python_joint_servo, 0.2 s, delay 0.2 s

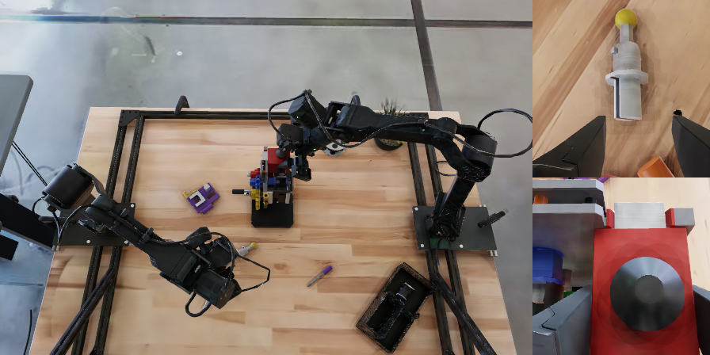R joints -24 102 79 -31 -14 -20, 149 -21 154, 0 61 -80, 100 0 0, 46. L joints -30 103 61 -37 -29 -58, -104 122 54, 33 -39 -86, -85 -52 -9, 33. Camera -300 14 1030, 41 1 -91, 1 -100 0
right.servo_j([-0.415, 1.785, 1.377, -0.544, -0.246, -0.342])
right.gripper.move(0.046)
left.servo_j([-0.532, 1.798, 1.061, -0.640, -0.507, -1.011])
left.gripper.move(0.033)

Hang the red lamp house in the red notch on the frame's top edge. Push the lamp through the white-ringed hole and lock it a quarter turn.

right.gripper.move(0.001)
left.servo_j([-0.593, 1.759, 0.942, -0.505, -0.617, -1.060])
left.gripper.move(0.034)
